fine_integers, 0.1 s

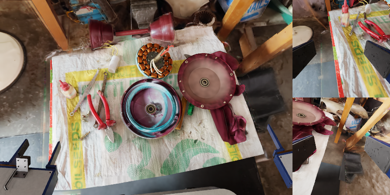R 389 -402 113, 93 -1 -37, 11 -95 30, 86. L 393 351 98, 80 -12 -59, -16 -99 -2, 86. Camera 302 83 734, 32 -8 -94, -9 -99 5
38874,-40218,11317,24225,3914,16349,8600,39256,35118,9844,27394,-2267,13985,8600

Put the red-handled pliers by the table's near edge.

38973,-40207,11533,24212,3921,16367,8600,40971,29868,9953,28117,-5003,10324,8600
